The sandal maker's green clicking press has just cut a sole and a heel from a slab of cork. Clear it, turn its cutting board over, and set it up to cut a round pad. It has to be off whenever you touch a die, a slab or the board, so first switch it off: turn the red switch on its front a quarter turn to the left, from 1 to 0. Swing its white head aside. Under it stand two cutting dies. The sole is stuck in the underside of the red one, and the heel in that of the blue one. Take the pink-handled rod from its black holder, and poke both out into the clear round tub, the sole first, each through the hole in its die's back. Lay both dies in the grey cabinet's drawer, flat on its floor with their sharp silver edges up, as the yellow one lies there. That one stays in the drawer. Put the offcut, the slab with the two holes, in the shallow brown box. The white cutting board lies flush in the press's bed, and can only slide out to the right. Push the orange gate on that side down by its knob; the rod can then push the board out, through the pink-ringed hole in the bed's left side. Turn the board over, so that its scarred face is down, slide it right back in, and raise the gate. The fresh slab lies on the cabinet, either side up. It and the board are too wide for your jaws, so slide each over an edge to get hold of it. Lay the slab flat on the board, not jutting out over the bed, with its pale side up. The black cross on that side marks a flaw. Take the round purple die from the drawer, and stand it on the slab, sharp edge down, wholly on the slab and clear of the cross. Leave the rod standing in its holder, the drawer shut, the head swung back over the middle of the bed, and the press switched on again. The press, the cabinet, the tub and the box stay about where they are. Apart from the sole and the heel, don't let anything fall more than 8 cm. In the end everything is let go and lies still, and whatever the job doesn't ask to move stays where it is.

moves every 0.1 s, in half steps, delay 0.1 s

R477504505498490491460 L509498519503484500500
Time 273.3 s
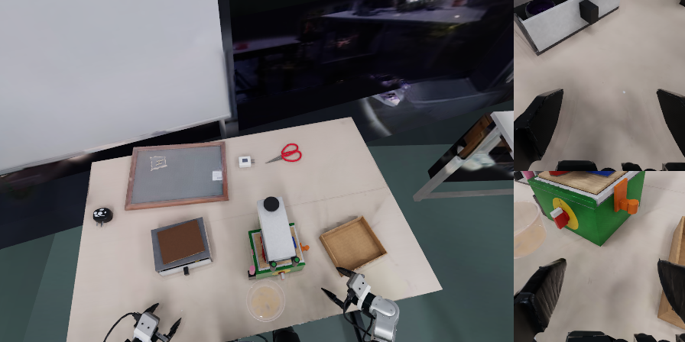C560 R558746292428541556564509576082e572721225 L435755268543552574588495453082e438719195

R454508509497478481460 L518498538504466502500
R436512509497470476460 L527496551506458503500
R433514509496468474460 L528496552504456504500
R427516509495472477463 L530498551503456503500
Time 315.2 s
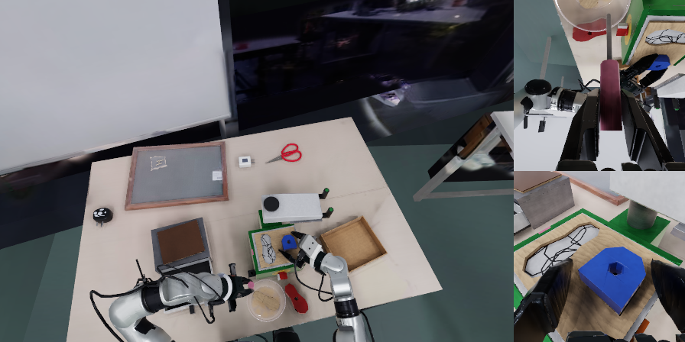C560 R524740319425538554558501581070e563724249 L498712279562577515476500597017e431678262

R496504498
R496504498
R496504498
R497502497
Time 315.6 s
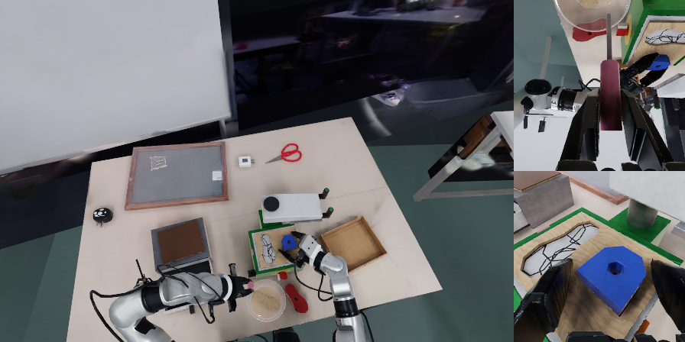C560 R524740319425538554558501581070e563724249 L498712279562577515476500597017e431678262

R499502499500498500466
R499500499500498500466
R500500500500500500479
R500500500500500500485
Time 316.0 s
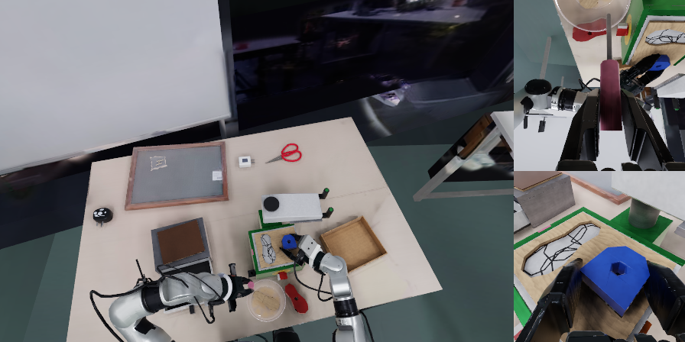C560 R523740319424538553558500582052e563724249 L498712279562577515476500597017e431678262

R500500500500500500485
R500500500500500500485
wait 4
R500488500
R500476500
R495464486500496500490
R489454473501494501490
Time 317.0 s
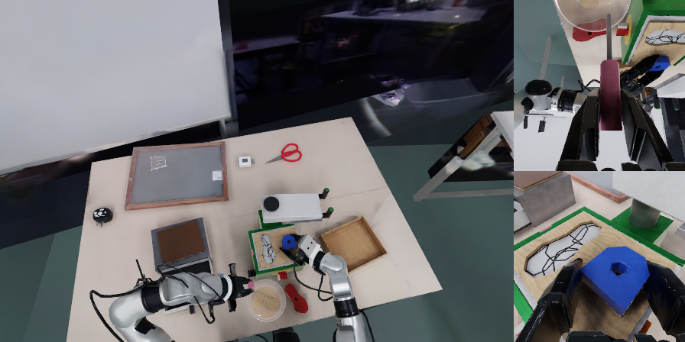C560 R523739318425539553557500582052e564723248 L498712279562577515476500597017e431678262

R477470448503488503490
R470490430500484503490
R468498429501484501490
R467496430503482503490
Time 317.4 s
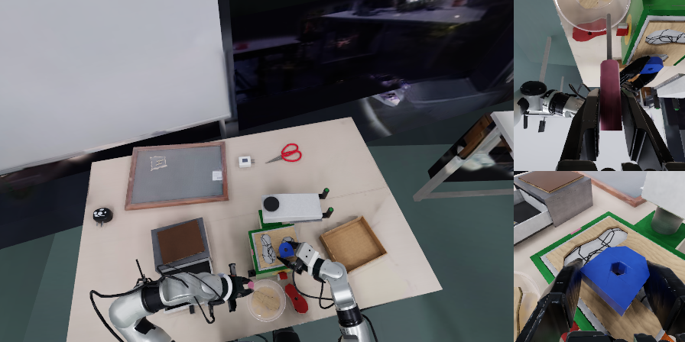C560 R520736309421540547551500586052e566723244 L498712279562577515476500597017e431678262

R467498428503482503490
R470498430503482503490
R468498429504482502490
R468500426501482501490
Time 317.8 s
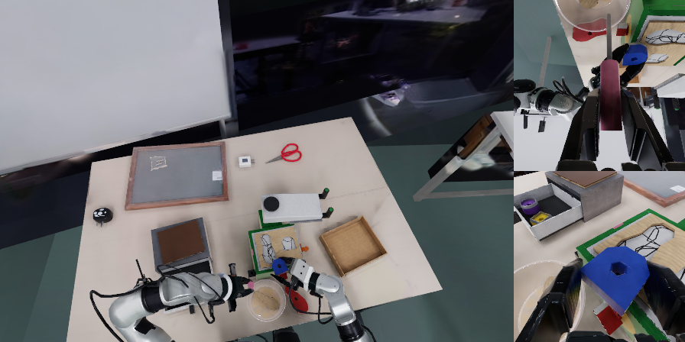C560 R514737297417539539542500591052e568725237 L498712279562577515476500597017e431678262

R468502426501482501490
R467506425501482501490 L520502495500506500490
R467508428501482501490 L534504490501510499490
R469508433500484500490 L540506491501510499490
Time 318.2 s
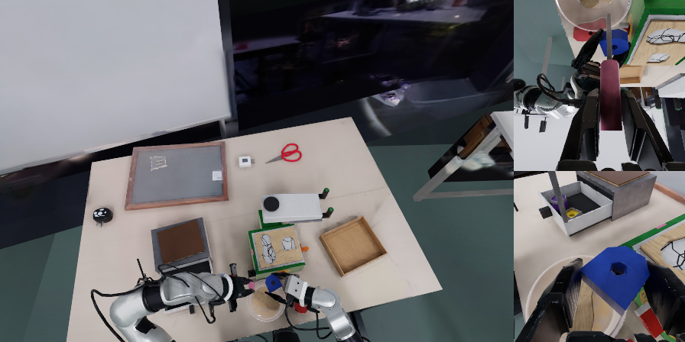C560 R509738284413538530533500594052e568725230 L500712279562577514478500598017e432678263

R480506456500490500490 L526502496
R489518473500494500490 L527506491500508500490
R495530486 L529510493500508500490
R496534490 L532512493500508500490
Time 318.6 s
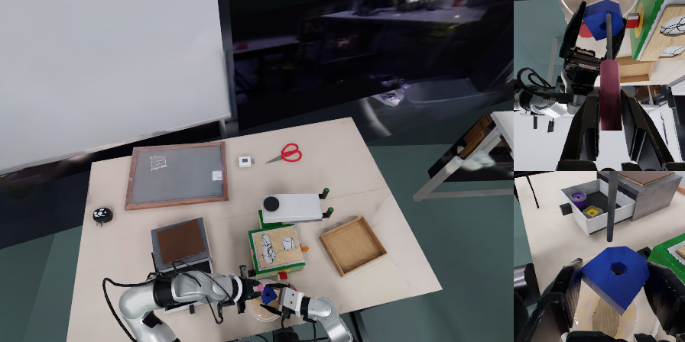C560 R506739277411539525527499596052e569725226 L506713277563577510484500599017e436678267

R498532491 L524508497500506500490
R498524491 L516506499
R498514491 L508508503
R499508493 L504512502
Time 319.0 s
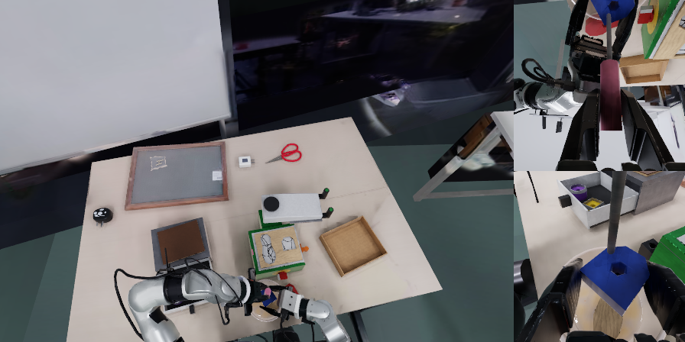C560 R506744277411539526527499596052e567726225 L509715276563577507488501599017e440679269

R499506493 L503516500
R499504493 L501518499
R499504493 L503516500
R499502496 L503508500
